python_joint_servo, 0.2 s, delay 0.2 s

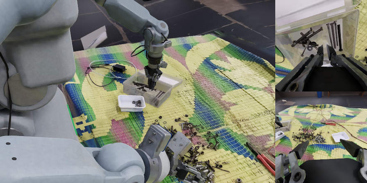R joints -121 49 42 115 33 -2 -7, 295 -318 234, 77 24 -59, 29 -96 -2, 101. L joints 14 -55 54 -60 -137 34 -54, 462 257 56, -7 1 -100, 35 -94 -4, 12. Camera -22 -692 809, 32 74 -59, 92 -40 0
right.servo_j([-2.119, 0.852, 0.736, 2.007, 0.568, -0.041, -0.131])
right.gripper.move(0.101)
left.servo_j([0.239, -0.952, 0.945, -1.042, -2.391, 0.599, -0.939])
left.gripper.move(0.012)

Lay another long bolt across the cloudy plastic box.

left.servo_j([0.229, -0.776, 1.074, -1.262, -2.100, 0.641, -0.681])
left.gripper.move(0.020)
